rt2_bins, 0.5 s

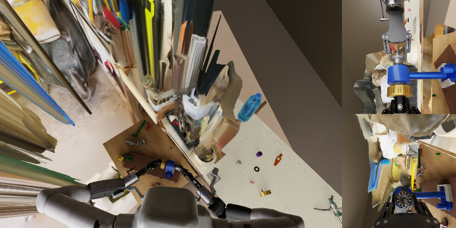R 288 -42 99, 69 73 -3, -4 0 -100, 36. L 318 85 98, 59 -81 -1, -1 0 -100, 24. Camera 37 12 1202, 47 2 -88, 5 -100 1

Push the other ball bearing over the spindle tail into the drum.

0 129 135 128 128 128 128 255 128 128 128 128 128 128 255
